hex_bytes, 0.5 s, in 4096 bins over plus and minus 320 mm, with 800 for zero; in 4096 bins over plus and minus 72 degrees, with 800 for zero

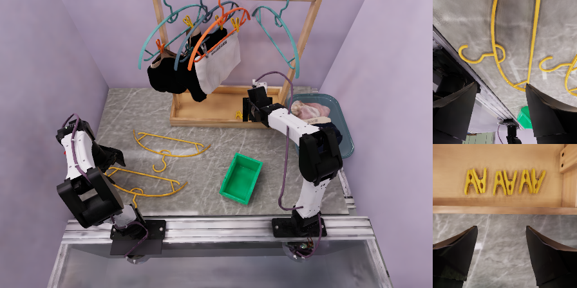R 182 826 654, 6 69 72, 100 -7 -1, 70. L -370 815 370, 1 100 -1, 32 1 95, 69. Camera 954, 1 85 52, 100 -1 0

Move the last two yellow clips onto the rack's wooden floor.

7DD8327BC80380D8132F480080080080080080030B
